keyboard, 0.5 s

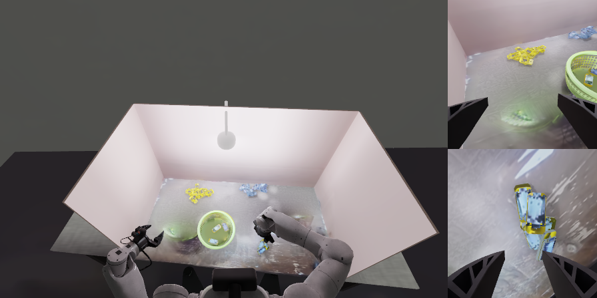R 186 1225 420, -1 100 -1, 61 0 -79, 42. L -395 1093 421, 32 56 76, 92 3 -40, 90. Camera 1322, -2 73 68, 100 2 0

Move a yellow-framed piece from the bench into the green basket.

R> d18 f8 s1 e2 l1 x1
